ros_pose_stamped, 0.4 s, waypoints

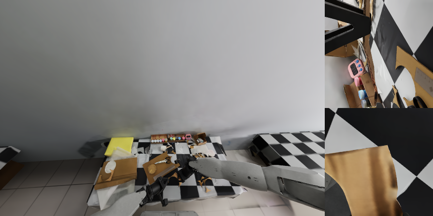R 338 -75 119, -21 35 -91, 47 -78 -41, 32. L 328 21 141, 48 -77 -42, -21 37 -91, 1. Base. Camera 156 60 973, 77 0 -64, 0 -100 0
right_pose: {position: {x: 0.3376, y: -0.0750, z: 0.1194}, orientation: {x: -0.942, y: -0.260, z: 0.057, w: 0.203}}
right_gripper: {position: 0.0316}
left_pose: {position: {x: 0.3276, y: 0.0212, z: 0.1406}, orientation: {x: -0.224, y: 0.813, z: -0.517, w: 0.150}}
left_gripper: {position: 0.0009}
base: {forward: 0.0000, left: 0.0000, turn_left: 0.000}

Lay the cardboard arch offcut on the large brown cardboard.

right_pose: {position: {x: 0.3371, y: -0.0732, z: 0.1203}, orientation: {x: -0.943, y: -0.259, z: 0.055, w: 0.202}}
right_gripper: {position: 0.0530}
left_pose: {position: {x: 0.3251, y: 0.0201, z: 0.1398}, orientation: {x: -0.228, y: 0.812, z: -0.515, w: 0.153}}
left_gripper: {position: 0.0000}
